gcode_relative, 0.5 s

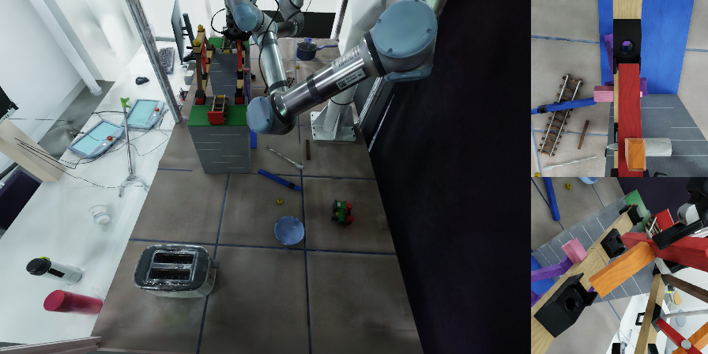R 612 -84 440, 31 81 -50, 46 33 82, 26. L 555 -14 486, 3 -42 -90, 100 8 0, 21. Camera 384 1118 1019, 2 -57 -82, -100 -5 1

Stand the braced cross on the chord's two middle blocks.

T2 G91 G1 X-0.1 Y-0.5 Z-4.6 A0.0 B0.0 C0.0 S0.0
